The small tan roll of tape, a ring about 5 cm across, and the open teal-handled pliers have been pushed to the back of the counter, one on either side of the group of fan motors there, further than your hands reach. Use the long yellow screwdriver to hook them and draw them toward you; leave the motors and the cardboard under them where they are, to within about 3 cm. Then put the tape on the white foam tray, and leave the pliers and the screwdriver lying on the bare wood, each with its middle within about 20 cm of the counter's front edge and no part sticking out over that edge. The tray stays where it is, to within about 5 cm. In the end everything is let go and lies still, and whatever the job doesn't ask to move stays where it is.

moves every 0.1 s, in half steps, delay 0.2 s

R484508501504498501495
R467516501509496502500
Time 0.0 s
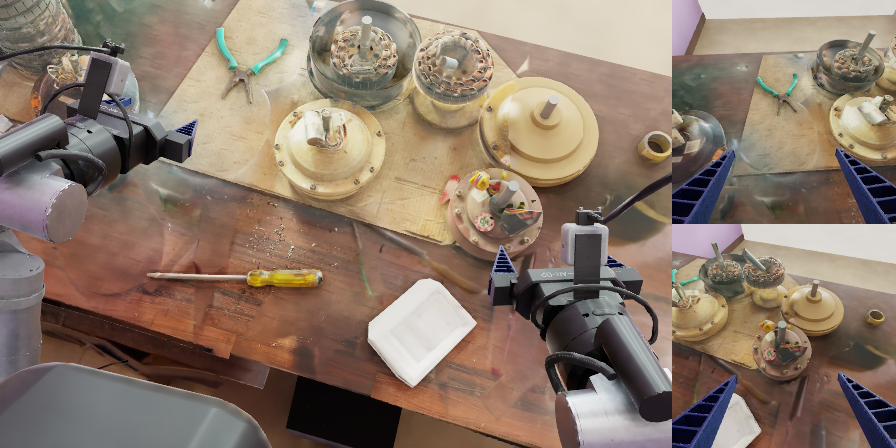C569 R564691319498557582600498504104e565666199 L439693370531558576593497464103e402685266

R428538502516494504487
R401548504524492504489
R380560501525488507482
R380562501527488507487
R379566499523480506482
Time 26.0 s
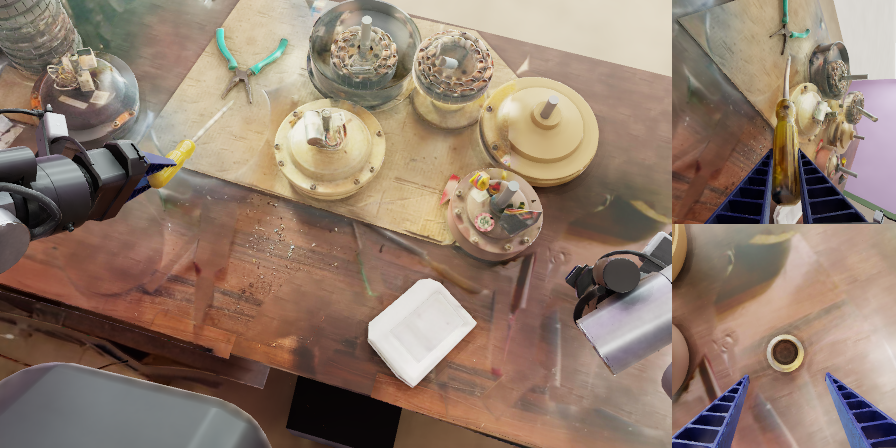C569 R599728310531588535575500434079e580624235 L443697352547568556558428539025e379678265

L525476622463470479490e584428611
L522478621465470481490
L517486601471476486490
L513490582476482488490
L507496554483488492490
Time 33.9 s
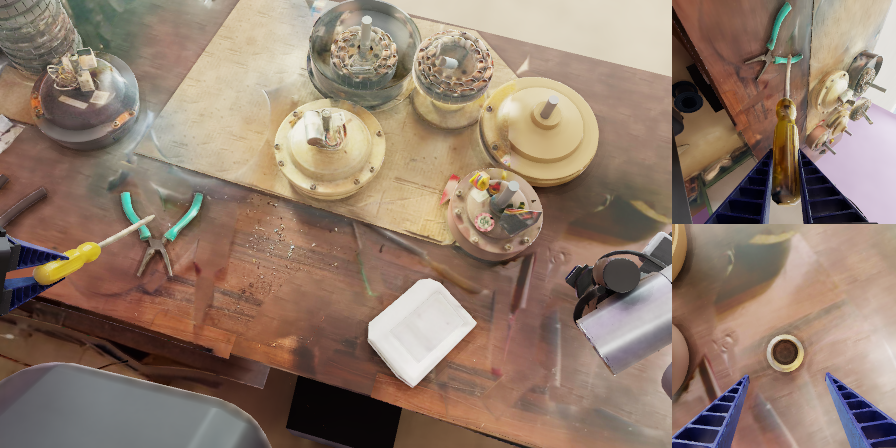C569 R599728310531588535575500434079e580624235 L416688310552576540534439572025e357669234

L524530491529542506490
L527532494529540506490
L532532495529540508490
L538536493532538510490
L541540492534538509490
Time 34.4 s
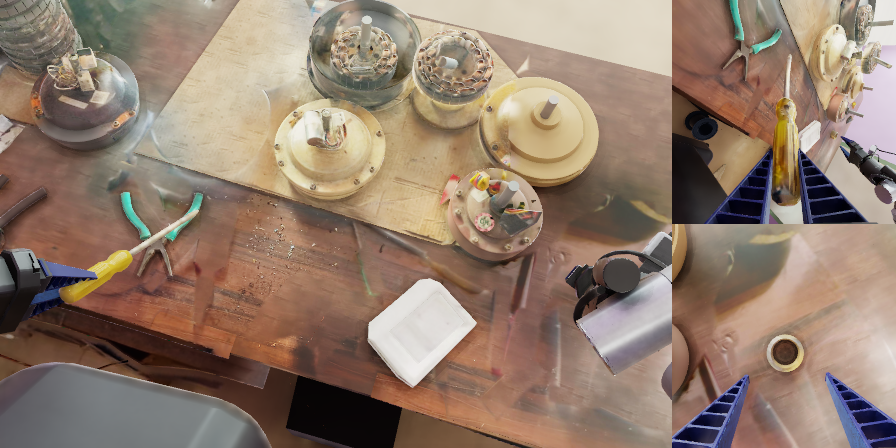C569 R599728310531588535575500434079e580624235 L423695308562569537559428536025e361673227

L549542488534536509490
L553544489534534511490
L562546484536532510490
L566548483538530510490
L570550482540530509490
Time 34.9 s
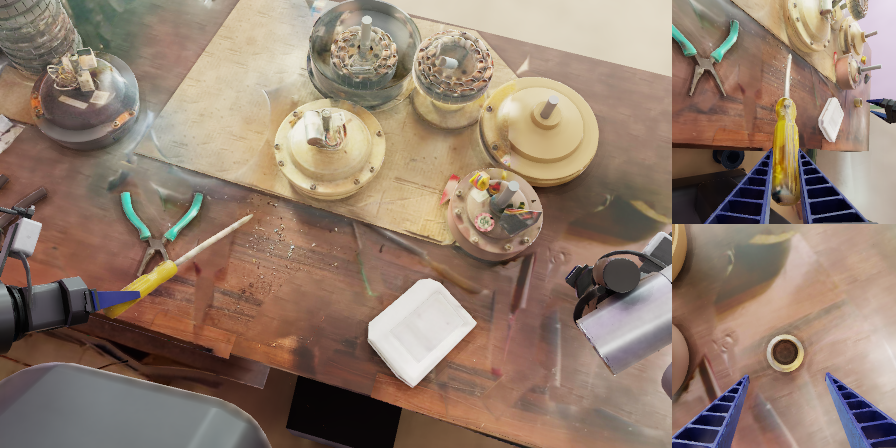C569 R599728310531588535575500434079e580624235 L434705306567564538572431489025e367676223

L570550484541530511490
L571550488539528512490
L573546492541528511490
L574544495541528511490
L572544498541528511490
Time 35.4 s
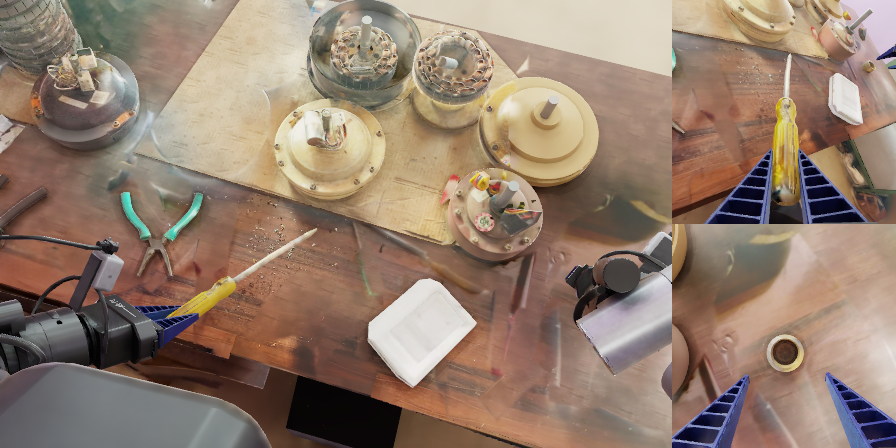C569 R599728310531588535575500434079e580624235 L451718303571556542569453446025e375680217

L574540506541530511490
L575538508541530511490
L572538512539528512490
L568544512537526512490
L541550507521516507490
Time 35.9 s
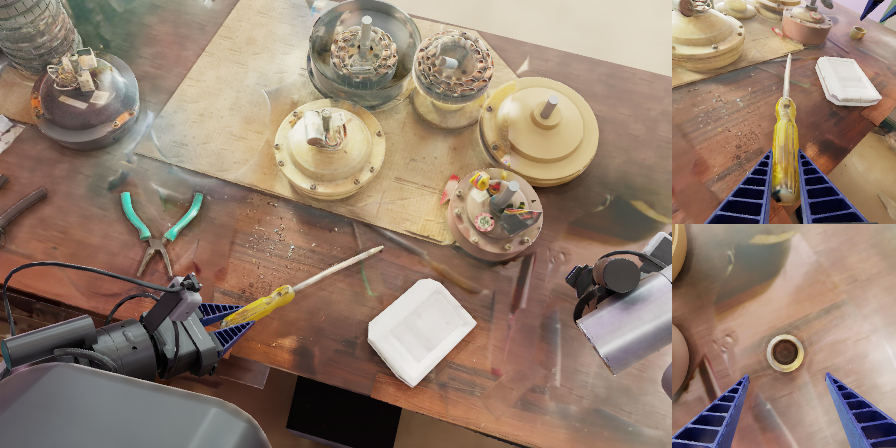C569 R599728310531588535575500434079e580624235 L470728305577548543554487417025e379683222

L515558500507506502490
L498546501
L499528498
L500512500500500500523
L499506498498500501523
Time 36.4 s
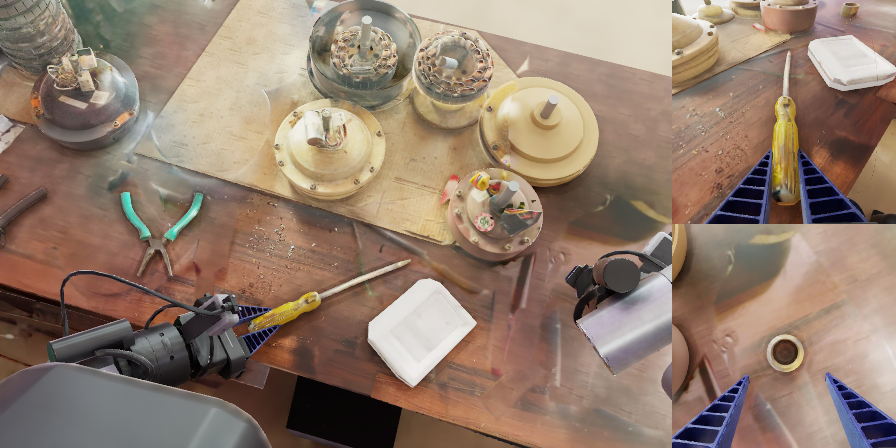C569 R599728310531588535575500434079e580624235 L477738306579545542546500411025e380685230

L499502498500500500519
Le493498506
hold
hold
hold
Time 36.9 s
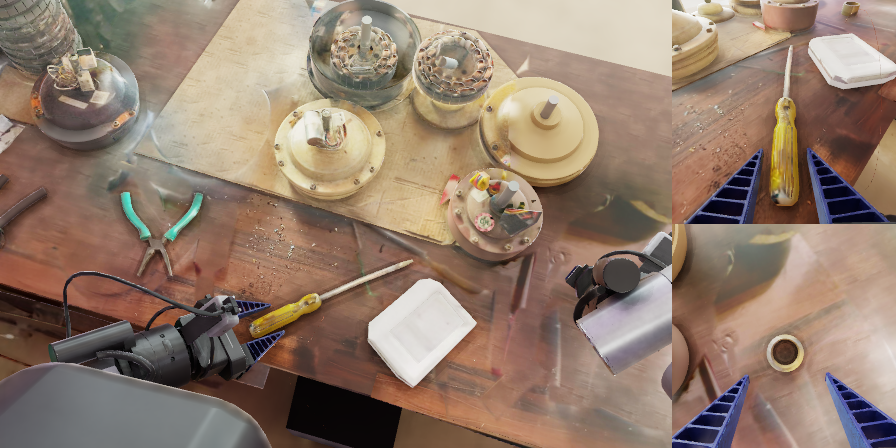C569 R599728310531588535575500434079e580624235 L477739306579545542547500412045e379685230

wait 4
R506514507 L488482495
R510528512 L478464490
R515540515500500500496 L451446502497494503500
R519546515 L428438517495488504500
R518542511 L416446541495480506500
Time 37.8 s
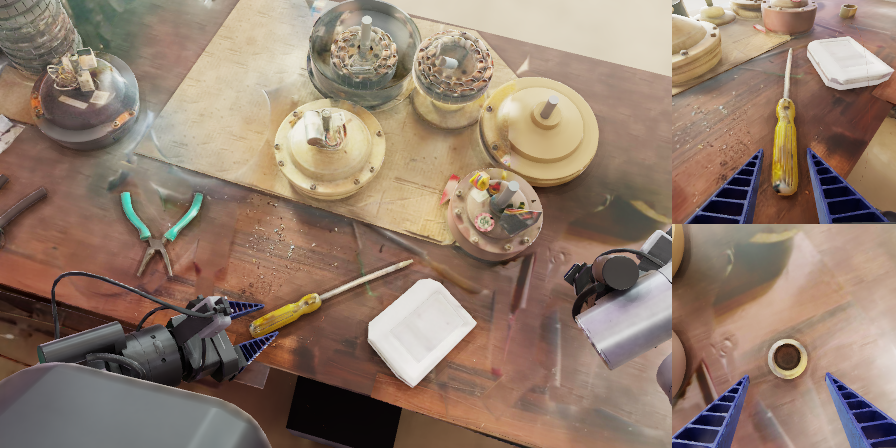C569 R600732312530588536575501434079e579626237 L473735305578546542547499412045e377684229

R517534510 L414462554492476509500
R512522507 L412468563492476509500
R509516504 L413468565492476509500
R504508501 L413470565492476509500
R502504499 L415468566492476509500
